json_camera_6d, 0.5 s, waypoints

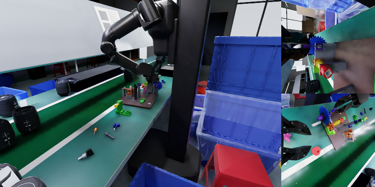R 144 -229 1448, -44 90 -3, -64 -29 71, 36. L 135 -106 1248, 28 15 95, -95 -12 30, 10. Camera 533, 0 -92 -38
{"right": {"position": [0.144, -0.229, 1.448], "rotation": [-0.632, -0.331, -0.700, -0.638, -0.290, 0.713], "gripper": 0.036}, "left": {"position": [0.135, -0.106, 1.248], "rotation": [-0.162, 0.981, -0.106, -0.945, -0.124, 0.302], "gripper": 0.010}}

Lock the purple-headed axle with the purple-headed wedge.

{"right": {"position": [0.144, -0.229, 1.448], "rotation": [-0.631, -0.331, -0.701, -0.640, -0.289, 0.712], "gripper": 0.037}, "left": {"position": [0.134, -0.086, 1.257], "rotation": [-0.160, 0.982, -0.105, -0.945, -0.122, 0.303], "gripper": 0.000}}
